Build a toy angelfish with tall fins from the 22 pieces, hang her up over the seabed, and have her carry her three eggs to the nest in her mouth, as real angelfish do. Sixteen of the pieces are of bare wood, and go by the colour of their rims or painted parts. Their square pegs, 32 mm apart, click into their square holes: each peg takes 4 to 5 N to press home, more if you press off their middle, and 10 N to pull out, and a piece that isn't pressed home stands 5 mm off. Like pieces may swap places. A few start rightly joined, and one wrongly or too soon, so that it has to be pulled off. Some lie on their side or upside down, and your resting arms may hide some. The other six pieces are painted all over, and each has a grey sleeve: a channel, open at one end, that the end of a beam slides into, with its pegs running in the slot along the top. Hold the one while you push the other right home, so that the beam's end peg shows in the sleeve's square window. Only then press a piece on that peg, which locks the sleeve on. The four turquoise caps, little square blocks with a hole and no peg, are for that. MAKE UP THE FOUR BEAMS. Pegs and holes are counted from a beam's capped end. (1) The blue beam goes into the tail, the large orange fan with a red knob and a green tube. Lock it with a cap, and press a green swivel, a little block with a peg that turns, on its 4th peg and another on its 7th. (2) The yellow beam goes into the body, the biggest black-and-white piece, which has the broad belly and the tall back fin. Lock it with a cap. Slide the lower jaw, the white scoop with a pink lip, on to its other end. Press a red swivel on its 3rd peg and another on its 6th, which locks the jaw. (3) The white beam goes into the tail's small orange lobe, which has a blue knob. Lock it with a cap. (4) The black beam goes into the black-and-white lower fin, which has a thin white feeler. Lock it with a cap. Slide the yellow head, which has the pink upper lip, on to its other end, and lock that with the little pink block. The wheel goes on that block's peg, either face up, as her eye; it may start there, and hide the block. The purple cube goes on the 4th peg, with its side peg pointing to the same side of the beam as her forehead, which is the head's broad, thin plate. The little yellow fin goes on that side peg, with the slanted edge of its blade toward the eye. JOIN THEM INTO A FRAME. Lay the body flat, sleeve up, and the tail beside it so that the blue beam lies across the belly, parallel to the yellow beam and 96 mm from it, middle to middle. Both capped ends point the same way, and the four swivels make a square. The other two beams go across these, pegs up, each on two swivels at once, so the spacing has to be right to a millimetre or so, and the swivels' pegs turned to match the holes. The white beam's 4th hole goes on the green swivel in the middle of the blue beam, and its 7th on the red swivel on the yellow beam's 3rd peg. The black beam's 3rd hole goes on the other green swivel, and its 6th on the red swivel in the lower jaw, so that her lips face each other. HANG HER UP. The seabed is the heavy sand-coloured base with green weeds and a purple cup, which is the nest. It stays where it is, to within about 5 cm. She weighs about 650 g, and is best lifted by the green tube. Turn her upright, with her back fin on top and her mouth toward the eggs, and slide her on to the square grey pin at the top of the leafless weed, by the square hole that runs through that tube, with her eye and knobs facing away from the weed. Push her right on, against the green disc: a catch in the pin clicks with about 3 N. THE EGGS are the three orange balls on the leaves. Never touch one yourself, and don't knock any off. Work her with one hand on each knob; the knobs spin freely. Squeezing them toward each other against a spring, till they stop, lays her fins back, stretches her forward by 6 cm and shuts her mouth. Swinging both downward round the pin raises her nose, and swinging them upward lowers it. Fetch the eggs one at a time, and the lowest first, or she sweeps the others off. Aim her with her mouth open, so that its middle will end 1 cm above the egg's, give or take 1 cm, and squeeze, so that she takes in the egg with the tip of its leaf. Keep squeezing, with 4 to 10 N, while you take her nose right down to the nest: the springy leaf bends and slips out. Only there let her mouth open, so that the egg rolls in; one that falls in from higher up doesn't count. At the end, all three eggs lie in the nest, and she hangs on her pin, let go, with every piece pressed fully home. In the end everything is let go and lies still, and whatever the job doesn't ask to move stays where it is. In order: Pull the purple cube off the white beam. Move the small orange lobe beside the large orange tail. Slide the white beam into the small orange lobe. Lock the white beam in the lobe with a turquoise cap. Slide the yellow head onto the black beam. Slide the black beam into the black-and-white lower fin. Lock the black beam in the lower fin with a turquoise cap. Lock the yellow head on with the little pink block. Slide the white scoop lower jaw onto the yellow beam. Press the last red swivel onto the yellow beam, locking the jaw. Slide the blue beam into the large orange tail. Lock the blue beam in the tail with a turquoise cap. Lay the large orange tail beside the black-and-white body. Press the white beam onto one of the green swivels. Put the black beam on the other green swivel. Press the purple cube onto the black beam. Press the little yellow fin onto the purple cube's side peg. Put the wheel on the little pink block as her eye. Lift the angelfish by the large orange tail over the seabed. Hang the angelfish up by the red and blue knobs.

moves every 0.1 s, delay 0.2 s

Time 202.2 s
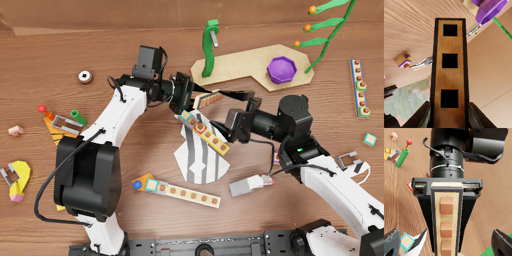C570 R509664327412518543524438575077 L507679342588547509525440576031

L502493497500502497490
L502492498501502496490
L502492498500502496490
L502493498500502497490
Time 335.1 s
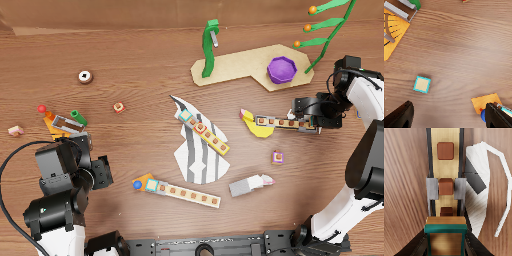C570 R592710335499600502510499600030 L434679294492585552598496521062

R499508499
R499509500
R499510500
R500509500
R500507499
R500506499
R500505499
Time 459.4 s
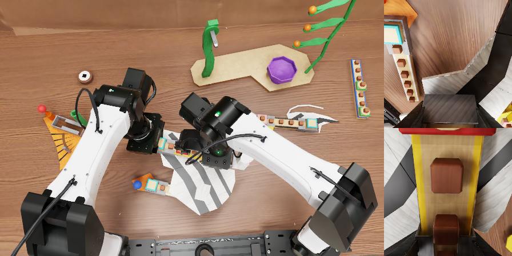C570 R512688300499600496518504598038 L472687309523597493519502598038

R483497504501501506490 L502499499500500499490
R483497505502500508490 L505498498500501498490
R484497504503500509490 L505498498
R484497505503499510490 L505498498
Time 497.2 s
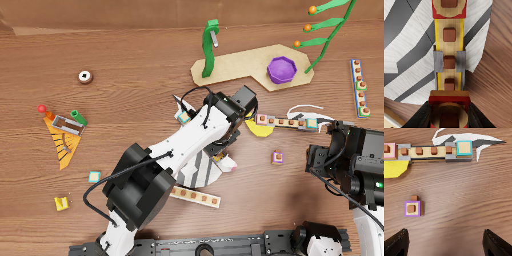C570 R578682301505587550599501488063 L512703314498600502577501564030

L499511495
L499510495
L498506495
L499503496
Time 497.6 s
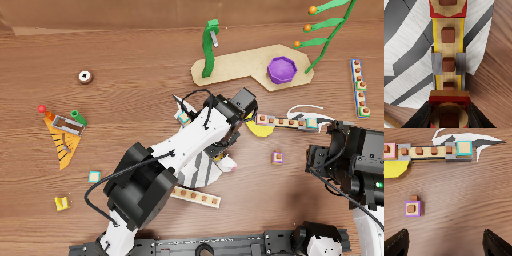C570 R578682301505587550599501488063 L513706313498600502577501564030

L499502496
L499502496
L499502497
L499502497
L499502497
L499502497
L499502497
L499502497
L499502497
L499501498
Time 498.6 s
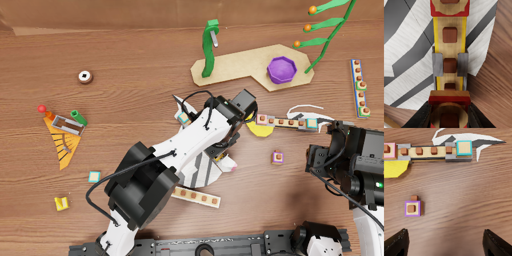C570 R578682301505587550599501488063 L513707313497600501577501564030

hold
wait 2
L501502498
L503505497
L503506497501499500490
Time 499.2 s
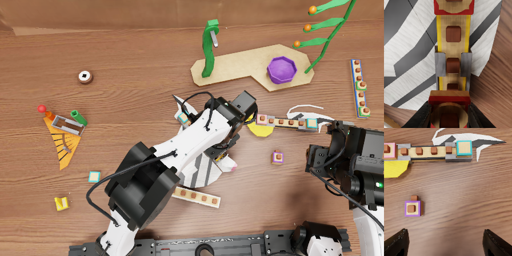C570 R578682301505587550599501488063 L513708312497600501577502564030

L503506497
L502507497501498500490
L502507497
L501505498
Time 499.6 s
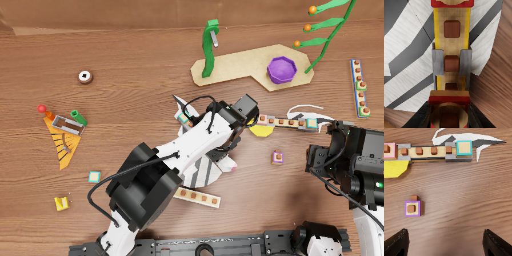C570 R578682301505587550599501488063 L514710312497600503576500565030

L501502499
hold
hold
L500503501
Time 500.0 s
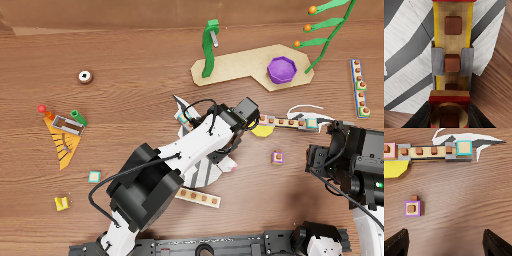C570 R578682301505587550599501488063 L514711311497600503575500566030

L500505502
L499504501
L498503501
L499502501
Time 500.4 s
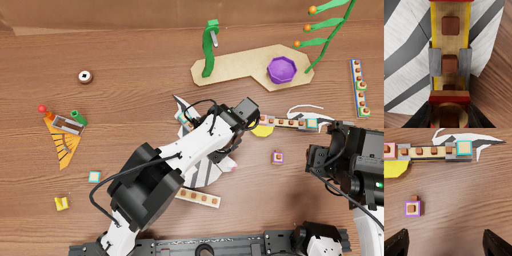C570 R578682301505587550599501488063 L514711311497600503575500566030

L499501501
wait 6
L499503501
L500506500
L500508500
L499509499499500501490
L498506499
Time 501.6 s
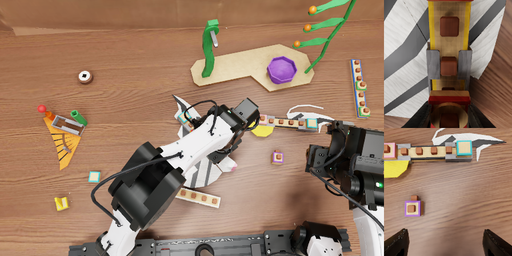C570 R578682301505587550599501488063 L515713311497600503575500566030

L499503499
hold
hold
hold
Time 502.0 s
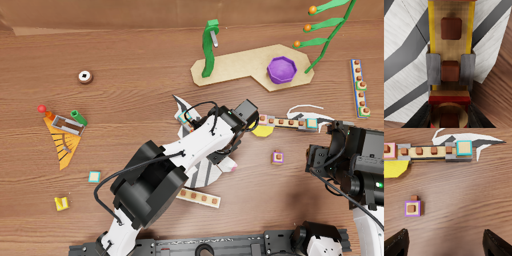C570 R578682301505587550599501488063 L514715311497600502575501566030

hold
L499500500498500500490
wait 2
L499513494496500501490
L495527489493500503490
L495527488493500504490
L490531483491500505490
L487539478489500507490
L487538479489500507490
L488536481490500507490
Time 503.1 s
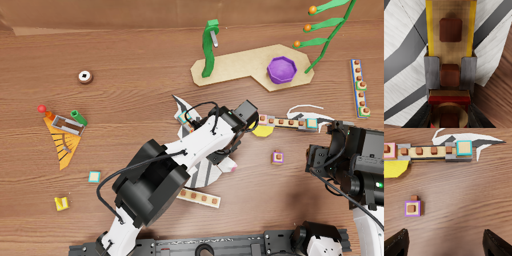C570 R578682301505587550599501488063 L514716311496600502576502565030

L487536482490500507490
L487536482490500507490
L490527487492500505490
L493518492495499503490
L496510495497499502490
L499502499499500500490
L499502498
L500503498
L500503498
L500503498
L500503498
L500503498
L500503498
L500503498
L500503498
L500503498
L500503498
L500503498
L499503498
L499503498499500500529
L499502498499500500529
L499502498499500501523
L501497501
L502494502
L503493503
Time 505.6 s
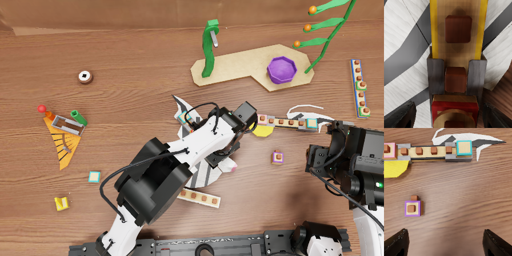C570 R578682301505587550599501488063 L514718310495600499576504565058

L503493503502500498500
L503493503502500498500
L502493502
L502493502
L502493502
L502493502
L502493502
L502493502
L502493502
L502493502
L502493502
L502493502
L503493502
L502483502
L503473503
L504463504502500498500
L507458506504500497500
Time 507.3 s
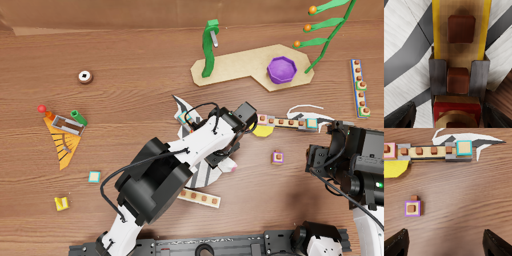C570 R578682301505587550599501488063 L513716309494600497576506565058

L506469506504500497500
L505481505503499497500
L503491503
L502493501
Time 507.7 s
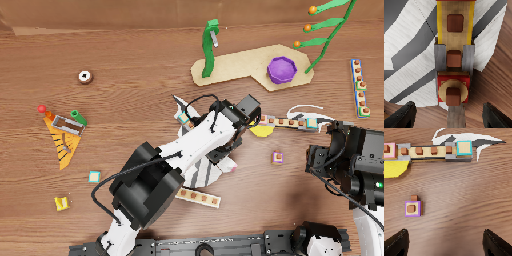C570 R578682301505587550599501488063 L514708311496600500576503565058

L502493501
L502493501
L502493501
L502493501
L502493501
L502493501
L502493501
L502493502
L502494502
L502495501
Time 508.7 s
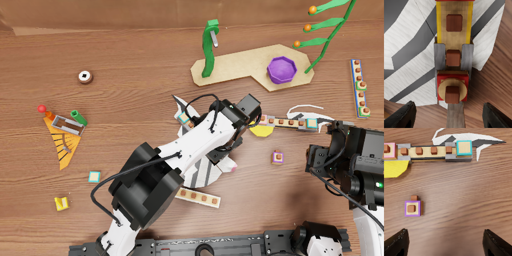C570 R578682301505587550599501488063 L514707311496600500576503565058

L501497501
L501497501
L501497501
L501498501
L501498501
L501498500
L501498501
L501498500
L501498500
L501498501
L501498501
R511494508501500500492 L498484501500503500489
R522487517502500500492 L496470502500507500489
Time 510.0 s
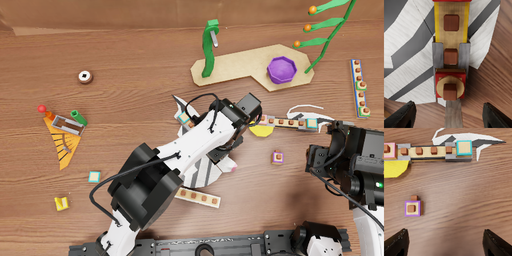C570 R578682301505587550599501488063 L514707311496600500576503565058

R519484519504499500500 L498471505502507498494
R520483527506496499500 L491473510503508497500
R523485529507495499500 L478476510501509499500
R529485534507495499500 L471476511500511500500
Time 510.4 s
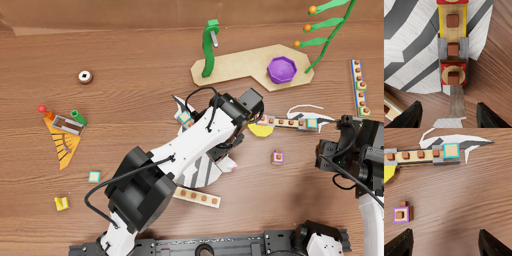C570 R586682306507587549599501485056 L512697311496600500579503561047

R520487526506495500500 L480481510501510499500
R520487527507494500500 L478488511501511498500
R524486530508495499500 L471495511501512499500
R530487535508495499500 L461498512500512500500
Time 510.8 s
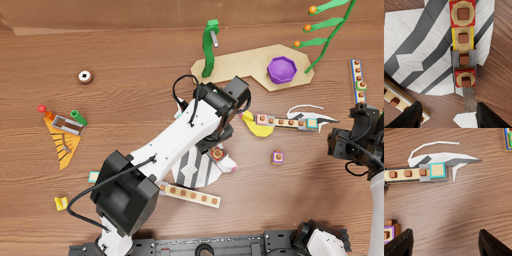C570 R593682312506586551599501485056 L505691314497600501584501555047

R521489526506495499500 L468501507499511501500
R522488527506495499500 L469504506498512501500
R526487530507496499500 L466507506498513502500
R533487535508497499500 L459507508498513502500
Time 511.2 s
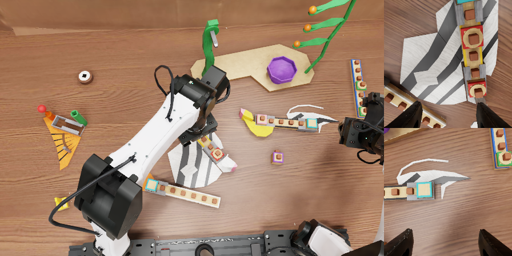C570 R602682320506584553599502487056 L495689317498600502588500548047

R523489527506497499500 L469506506499511501500
R523488527506496499500 L470505506500512501500
R527487531507496499500 L468506507500513501500
R534488535508497499500 L460506509499514501500
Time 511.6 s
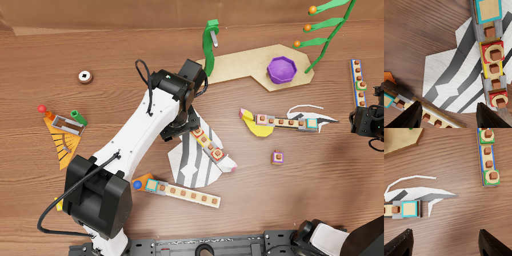C570 R612681329506582556599502487056 L483689320498600502592501539047

R524490527506497499500 L469506507499512501500
R524491526506497499500 L470506507499513501500
R528490530507497499500 L468506507499513500500
R535492534508497499500 L460506509499513500500
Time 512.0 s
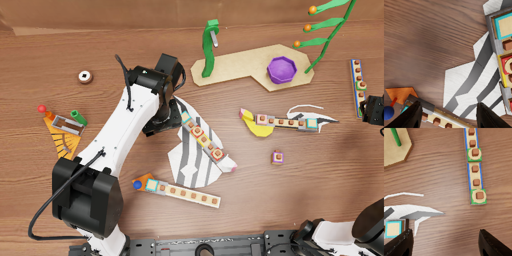C570 R619681336506581558599502488056 L474689322498600501595501531047

R525493526506497499500 L470506506499511500500
R522501524506497499500 L471506506499513500500
R523508526507497499500 L468505507500514500500
R527516528507497499500 L459505510500514501500
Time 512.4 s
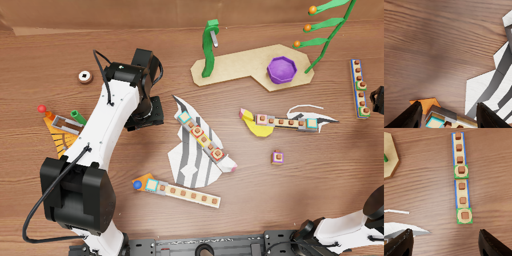C570 R629683345506578562599501488056 L461689325498600501598501522047

R518513519504497500500 L471505507500512501500
R510517513505497500500 L472505509500513500500
R506519512507497499500 L469505512499514500500
R503534507506497500500 L460505515500514500500
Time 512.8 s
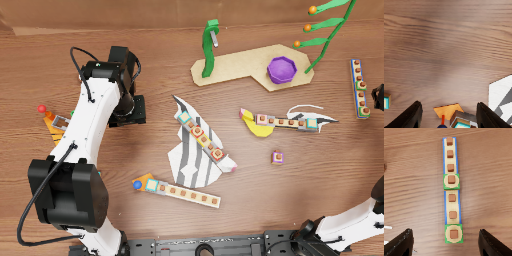C570 R635689350506576565599501489056 L452689326499600502599501514047

R496539499500498504500 L472508512499511500500
R494541496499498505500 L472513509496512500500
R496534498501498503500 L468513511496513500500
R496536498502498502500 L460513513496514500500
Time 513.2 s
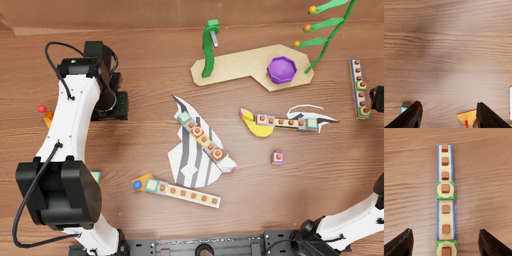C570 R636697352507572569599499490056 L441687330499600505600501505047

R495536497500498504500 L458513513496515500500
R495531496499498504500 L459513513496516500500
R496523498500498503500 L459513513496516499500
R496520498 L458514512496516499500
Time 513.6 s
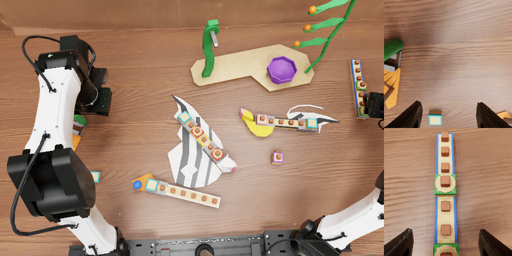C570 R636706352507571570600500490056 L425687335498600505600502493047

R496522498500499503500 L458515513497516499500
R495523497500499503500 L461516512497515499500
R495519497499499503500 L476516507496512499500
R495514497499499503500 L483523505496511498500
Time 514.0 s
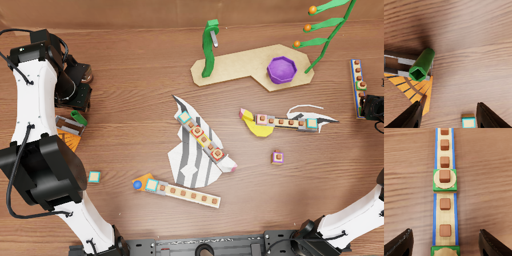C570 R636710353507570571600499491056 L413687338498600505598503482047

R496509498 L487528504496511498500
R496509498 L485531504496510498500
R496508498 L488527504497507498500
R496508498 L493526503497505498500
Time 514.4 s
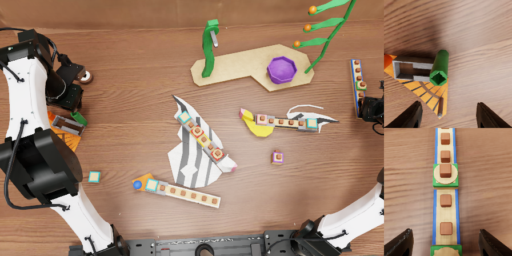C570 R636711352507571570600500491056 L408690338499600503596502473047

R496508498 L496526503498503498500
R496508498 L498528501497502498500
R496508498 L499528497495501498500
R497508498 L500529495494501497500
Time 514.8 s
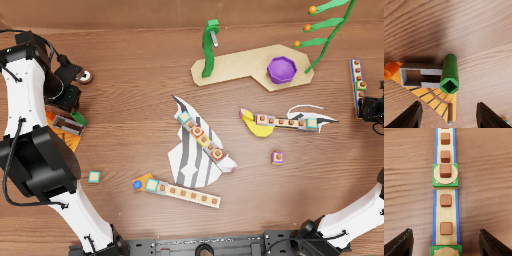C570 R636711352507571570600500491056 L406692340498600506595504470047

R498506499 L499530496495501497500
R499502499 L500532496495501497500
L500532495494500497500
L500529495494500497500
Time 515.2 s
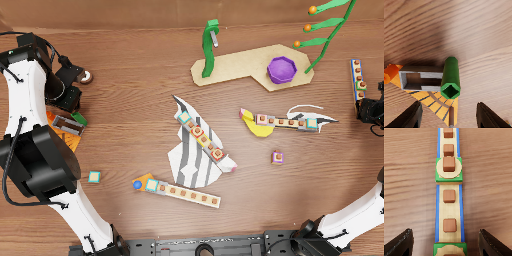C570 R635713352505571570600501491056 L406694340498600506595504469047

L500526495495500497500
L500525496495500498500
L500523495495500498500
L499522496495500498500
